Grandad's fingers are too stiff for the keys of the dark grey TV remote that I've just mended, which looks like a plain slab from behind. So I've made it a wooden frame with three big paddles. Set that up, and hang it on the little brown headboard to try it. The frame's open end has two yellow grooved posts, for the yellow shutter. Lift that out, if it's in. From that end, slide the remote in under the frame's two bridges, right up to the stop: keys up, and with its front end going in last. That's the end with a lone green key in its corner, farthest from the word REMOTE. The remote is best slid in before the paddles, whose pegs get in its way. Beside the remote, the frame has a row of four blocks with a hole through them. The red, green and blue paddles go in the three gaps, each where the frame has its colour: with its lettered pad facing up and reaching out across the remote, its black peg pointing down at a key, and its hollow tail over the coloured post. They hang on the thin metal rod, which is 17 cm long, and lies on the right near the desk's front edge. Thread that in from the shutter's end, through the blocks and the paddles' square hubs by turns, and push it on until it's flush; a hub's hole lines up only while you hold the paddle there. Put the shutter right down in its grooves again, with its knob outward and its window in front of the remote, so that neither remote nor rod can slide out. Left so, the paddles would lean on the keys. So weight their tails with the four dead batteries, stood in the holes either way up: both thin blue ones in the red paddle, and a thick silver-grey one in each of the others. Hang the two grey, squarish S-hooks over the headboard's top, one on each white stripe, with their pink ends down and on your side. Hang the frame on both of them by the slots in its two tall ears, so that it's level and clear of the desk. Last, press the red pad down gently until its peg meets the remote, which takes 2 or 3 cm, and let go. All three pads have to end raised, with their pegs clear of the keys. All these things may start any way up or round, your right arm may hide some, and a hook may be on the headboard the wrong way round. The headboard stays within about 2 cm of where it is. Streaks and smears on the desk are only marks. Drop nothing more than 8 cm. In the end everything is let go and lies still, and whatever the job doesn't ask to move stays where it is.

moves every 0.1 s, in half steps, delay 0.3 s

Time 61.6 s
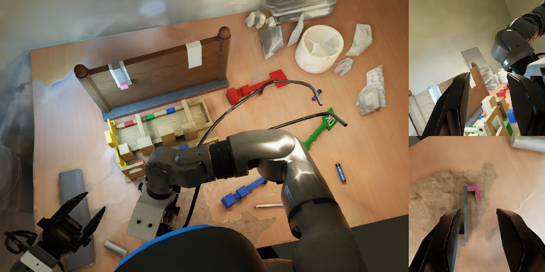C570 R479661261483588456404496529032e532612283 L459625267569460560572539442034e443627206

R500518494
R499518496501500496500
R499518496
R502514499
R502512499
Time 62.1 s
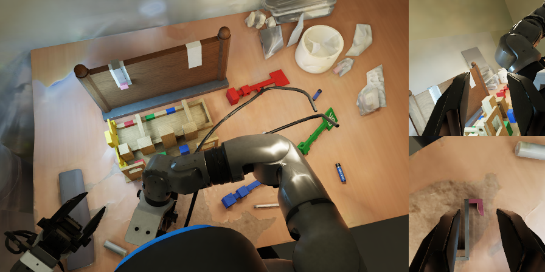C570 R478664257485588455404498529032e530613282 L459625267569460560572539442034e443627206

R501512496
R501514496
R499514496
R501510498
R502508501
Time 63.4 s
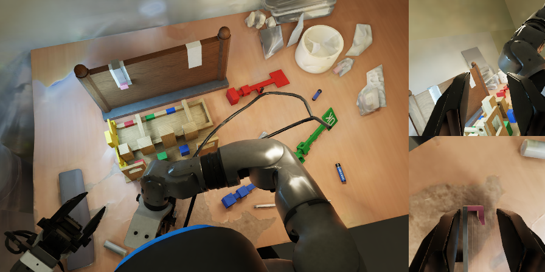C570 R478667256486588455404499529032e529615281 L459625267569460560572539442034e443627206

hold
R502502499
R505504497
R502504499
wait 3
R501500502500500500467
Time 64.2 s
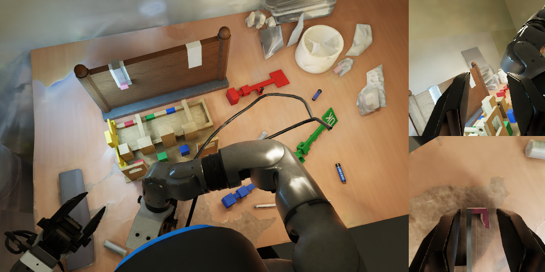C570 R478668255486588455404499528033e529615280 L459625267569460560572539442034e443627206

R501500502500500500467
R500500500500500500482
R500500500500500500483
R500500500500500500483
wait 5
R502478501
R502456501
R494436515488512505490
R487428525477526508490
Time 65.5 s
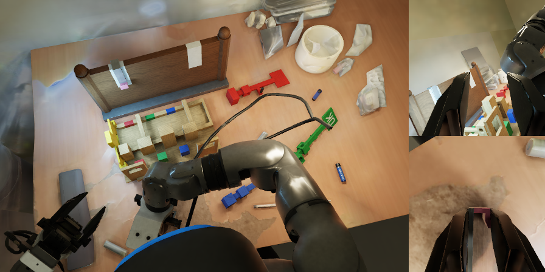C570 R479668256486589456404500529018e530615281 L459625267569460560572539442034e443627206

R481430536470534510490
R480434534470534512490
R479440538469536514490
R480440542469536514490
R482440543468538512490
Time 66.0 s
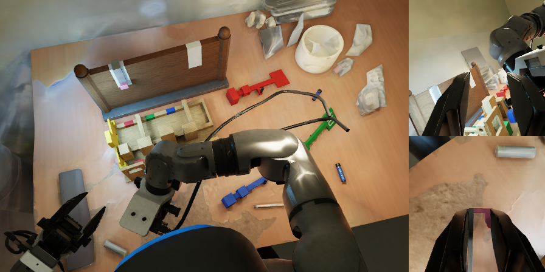C570 R477656261476583449409500542018e533612283 L459625267569460560572539442034e443627206

R482442541468538512490
R488446536468538512490
R488448536469538514490
R491452533469538514490
R493452531469536514490
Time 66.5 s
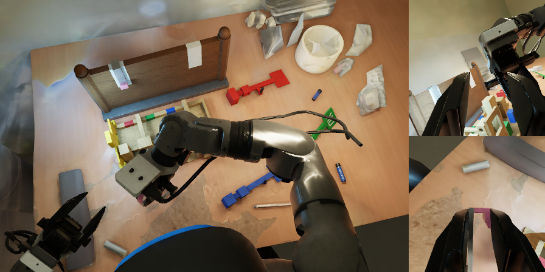C570 R474645269455568442424505565018e538612284 L459625267569460560572539442034e443627206

R496454530470536512490
R497454526471536515490e520520487
R499458525471536515490e521526483 L504476516510492509507
R499456525471536515490 L507454533518482518507
R499456525473536513490 L515440542526480524500
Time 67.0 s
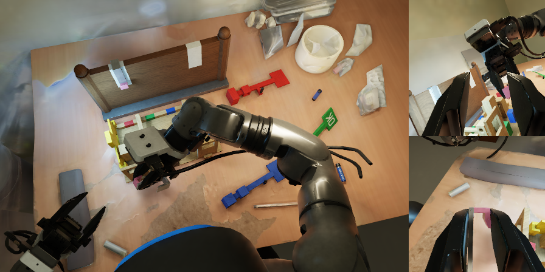C570 R472637276432548445447518583018e544614282 L459625267569460560572539442034e443626207

R503460520471534513490 L519438543526480526500
R505464518471534515490 L517438542528478527500
R507464519471534515490 L515438542528476527500
R508464517473534515490 L516444538528476527500
R508464515473534513490 L517450534528476527500
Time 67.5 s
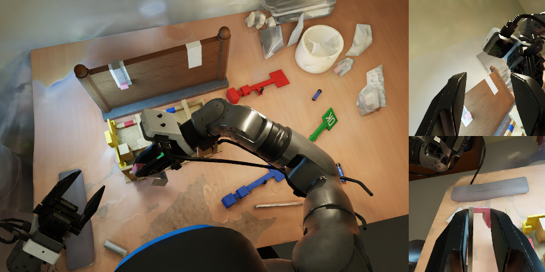C570 R473632281416533457468532589018e549620278 L460615275565460564573555459041e441624208

R509466513471534513490 L520462526530476525500
R511468513471534513490 L519470522530474525500
R511470512471534515490 L521484512530474525500
R511470512473534513490 L524496505530474527500
R512470510473532513490 L528512496530474527500
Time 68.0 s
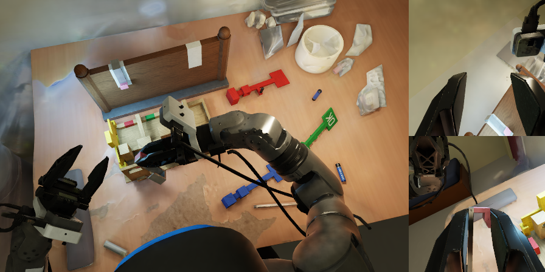C570 R474627285404519478490550586018e553626271 L464605283561459568566574485041e441625211

R514470510473532513490 L530520490530474527500
R514472508473532513490e482530453 L532532482530474527500
R512474508473532513490e478528452 L533540478529476529500
R513476506476530512490 L536542475527478529500
R512480503479524509490 L534538476524482526500
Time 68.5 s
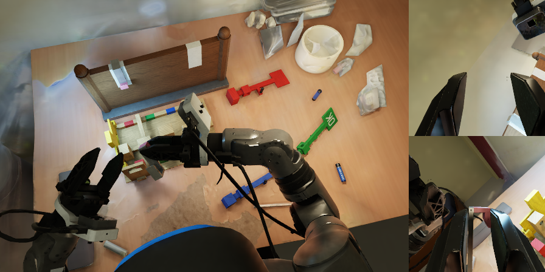C570 R477622289400508503508567574018e552632262 L469608283555456571552585513041e448632209

R508480500483520510490 L529532479519486520500
R503486497490510507490 L520520487513492512500
R502488494492508506490 L517514490510494509500
R500488494492506506490 L517512490510496507500
R500488492490506506490 L518512488510496507500
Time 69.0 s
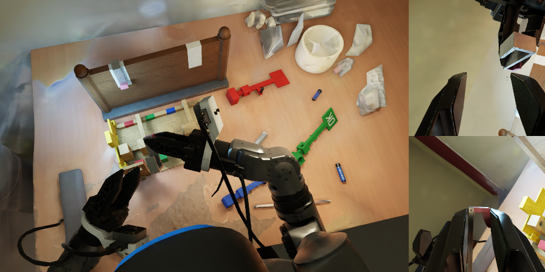C570 R479619292403504525518579558018e548637254 L475617278551453572533588534041e460639205

R500490492493504504490 L517512490509496507500
R498492491495502505490 L515508492507496504500
R498492491495502505490 L512504493508498502500
R498492491495502505490 L512502493508498502500
R497492489495502505490 L512504493506498502500
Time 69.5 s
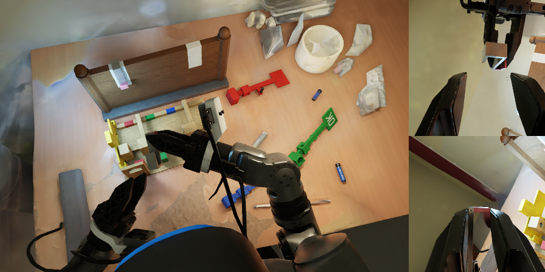C570 R480618293405503532521583552018e547638251 L477621276551453572526588540041e463640204

R497492489496500505490 L514504494506498502500
R497492489497498503490 L512502495
R495494488 L511498497
R495494488 L511496497
R495494488 L511496499
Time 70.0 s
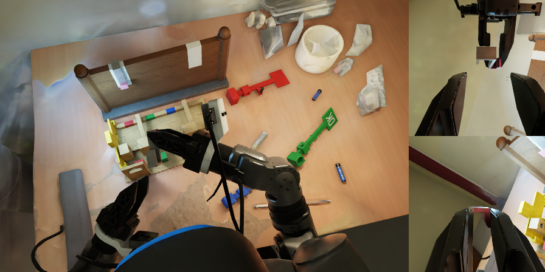C570 R481617294407503537522585548018e546638249 L478623275550452572521587544041e465641203

R493494488 L511496499
R493494488 L511494499
R493494488 L509494498
R493494488 L509494498
R493494488 L509494498
R495494488 L509494498
R496496491 L509494498
R499498496 L509494498
L507494498
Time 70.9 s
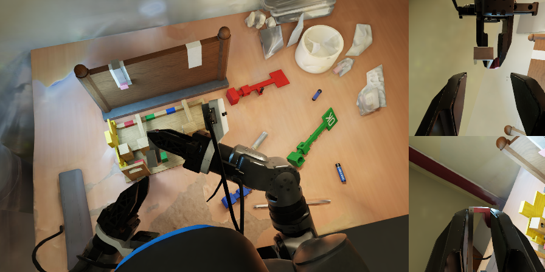C570 R481617294407503536521585548018e546638249 L478623275550452572521587544041e465641202

L507494498
L507496498
L507496498
L507496498
L507496498
L507496498
L504496499
L502496499
L502496499
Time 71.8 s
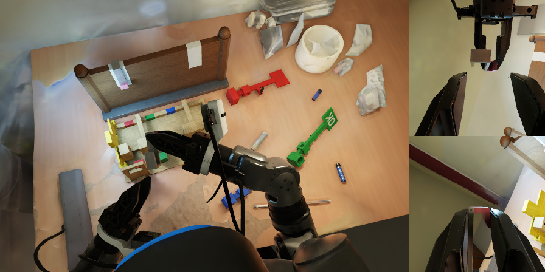C570 R481616293406502535520585548018e546638250 L479623275551451571521587544041e466641203

L502496499
L502496499
L502498499
L502498499
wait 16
L507486512504500501500
L512472524505500504500
L514472525505500504500
L512480518
L511488513
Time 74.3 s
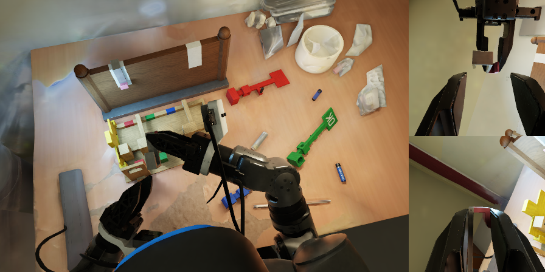C570 R481616293406502535520585548018e546638249 L480621276551450570522586545041e466641203

L511488513
L513488514
L512488516
L512488516
L513488514
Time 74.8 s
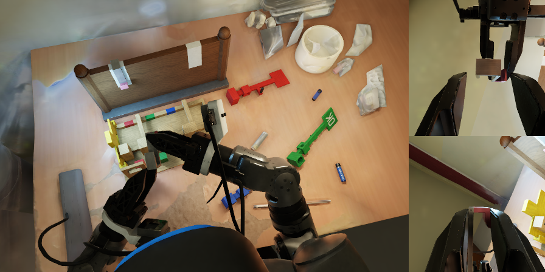C570 R481616293406502535520585548018e546638249 L482617280551449570522586547041e467642207

L508492509
L505494504
L503496503501500502460
L502496501501500502460
L502498501501500502475
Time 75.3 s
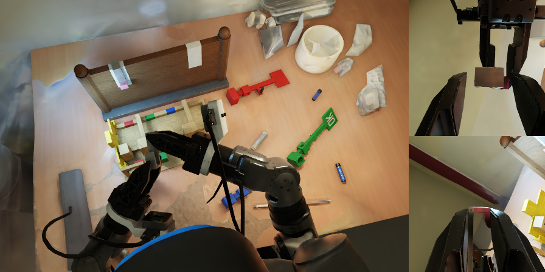C570 R481616293406502535520585548018e546638249 L484616283551450570522586546041e468642209

L502498501501500502478
L504498501501502502478
L504498501501502502478
hold
hold
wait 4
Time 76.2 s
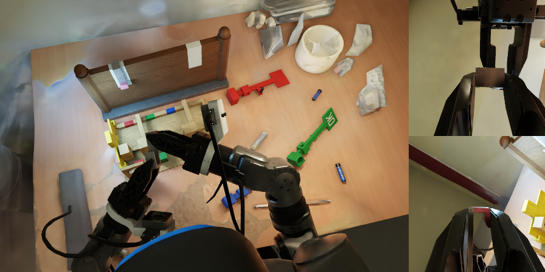C570 R481616293407502536520585548018e546638249 L484616283551450570521586547024e467642210

R499502498500500500514
R499502498500500500513
R498502499500500500510
hold
hold
hold
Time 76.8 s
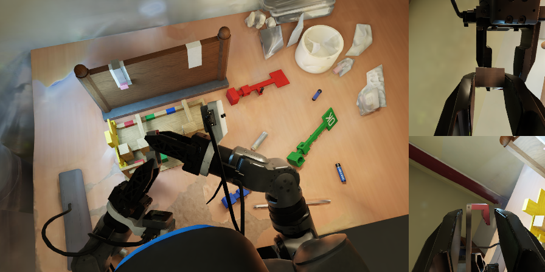C570 R480616293406502535520586548029e547638249 L485615283552449569521586547024e467642209

R518498497 L481510478491504489490
R534500489 L463520454481508478490
R533496487 L463512456484508477490
R525492493515504498500 L466504465484508475490
R519492499531506494500 L469502470482510470490
R510498507541510489500 L472502473475512464490
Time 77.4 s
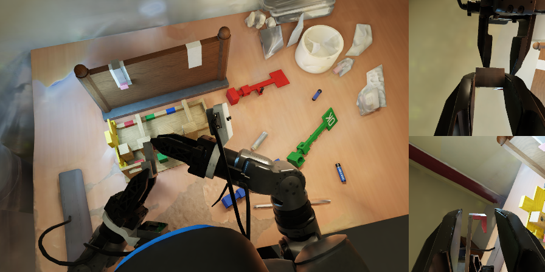C570 R484617291407503535521586547029e549638247 L481619277551452571529588539024e465641204

R502498515546512486500 L478496481474512461490
R493500517546512486500 L485494487474514461490
R491500516545514488500 L487492494473514463490
R494500515545514488500 L492490500473514463490
R494500513547514488500 L493490502473512463490
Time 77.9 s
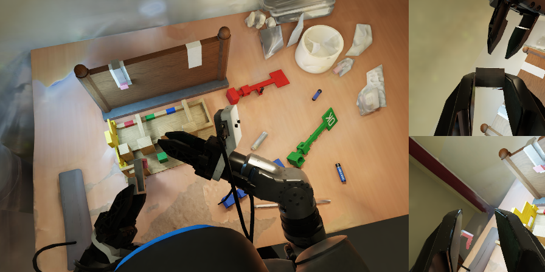C570 R486616292409498540529568567029e550638245 L477620272547454576551584519024e462638197

R497500510548512486500 L495494503482508474490
R498502508548512486500 L496496501491502487490
R501504504548512486500 L496500501
R501502502547512488500 L494500500
R504504499547512488500 L494500500
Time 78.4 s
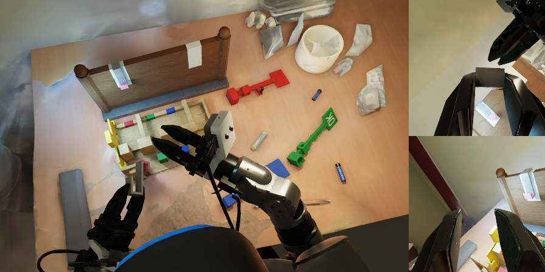C570 R484616294411493545538543582029e551638243 L477618272544456578568573503024e459635194

R505504497547512488500 L494500500
R507504496549512489500 L496502501
R508502494549512489500 L496502499
R509504492549512487500 L496502499
R509506490549510487500 L496500499
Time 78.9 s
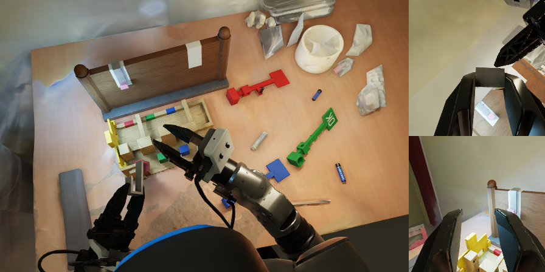C570 R484618294414485549548510587029e554637240 L477618272544456579568573502024e459635194

R512506489548510486500 L496500501
R513508489547512488500 L496502501
R513508489547512488500 L494502500
R512508487549510489500 L496502499
R513508485548510486500 L496502499
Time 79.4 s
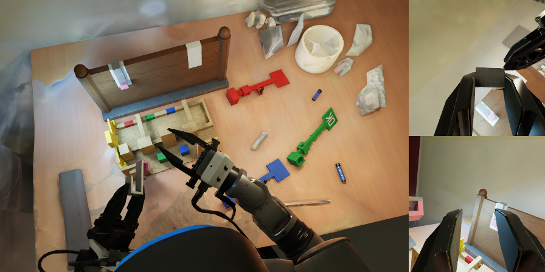C570 R486620293416476548554475581029e557637238 L477618272544456579568573502024e459635194

R514508487547512488500 L494500500
R516508488547512488500 L498498506489504487490
R516510488548512486500 L501494513480510476490
R516510488548512486500 L506490524474514468490
R514510487545510488500 L509488534474512468490
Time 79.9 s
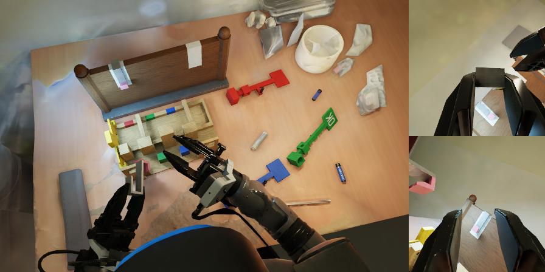C570 R488622290417467545556445563029e558636238 L477618272544457579569572501024e458635194

R511508491531506492500 L507492527480508476490
R508504494523504494500e493502496 L506494523484506483490
R507502496518504497500e493502494 L507496521489504487490
R509502498516506496500 L507496521491504489490
R507504498514504496500 L505496518492504491490
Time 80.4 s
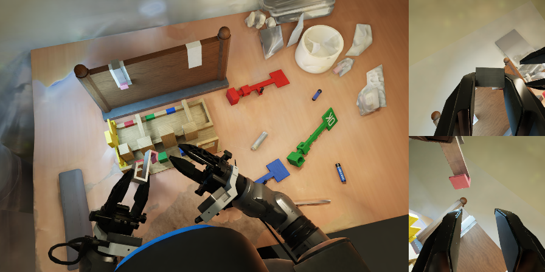C570 R491624288416461539553424538029e558636239 L479616278542461582582556484024e456635197

R506504500509504496500 L504496516494502492490
R507504498509502498500 L502496513494502492490
R506500500508502500500 L501498511493502494490
R506502500507502498500 L502496509495502495490
R506500500507504498500 L502496509495502495490
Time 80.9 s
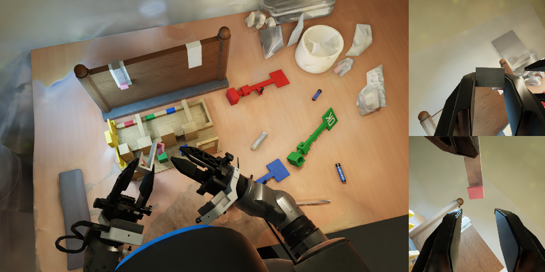C570 R491625287416460537552420530029e558636238 L481615282542463583585549479024e456636200

R506500500506502500500 L502496509
R506498500 L500496506
R504498499 L497498503
R504500501
R504500501
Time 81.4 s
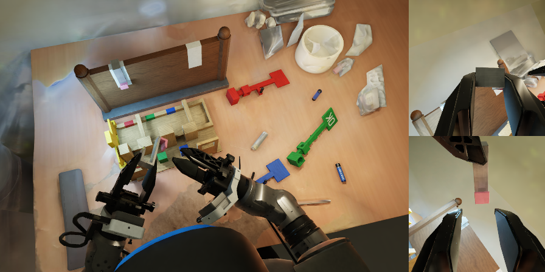C570 R492625287416459536551418526029e558636238 L482615284542464583586546476024e456636201

R504500501
R504498501
R504498501
R504498501
R504498501
R504498501
R504498501
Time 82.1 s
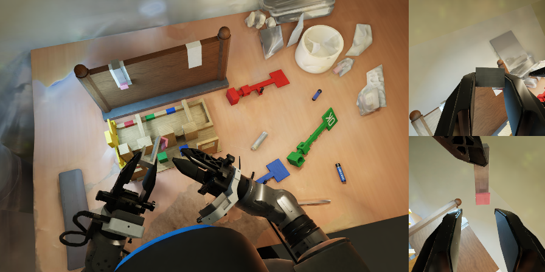C570 R492625287416459536551418526029e558636239 L481615284542464583586545476024e456636201

R504498501
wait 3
R487488509504502499500
R472478517507504496500
R469478520507504496500
R475486516505502497500
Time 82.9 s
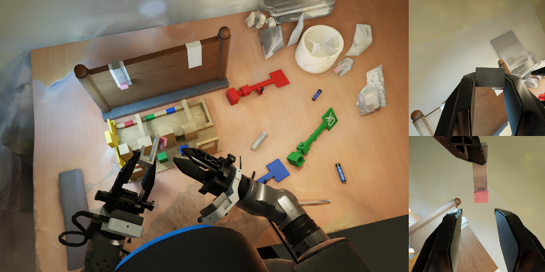C570 R492624287416458536552418525029e557636239 L481615284542464583586545476024e455636201

R483494508
R484498504
R484500504
R482496503
R487500502
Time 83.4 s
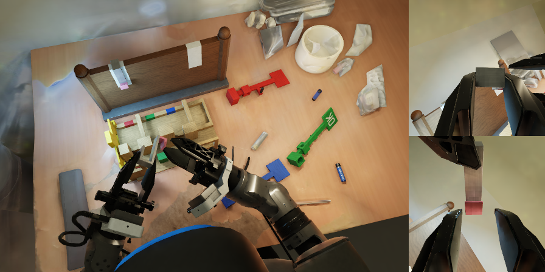C570 R487621290417458536551416520029e554637242 L481615284542464583586545476024e455636201

R489500503
R487498502
R484498504
R487498502
R489500501
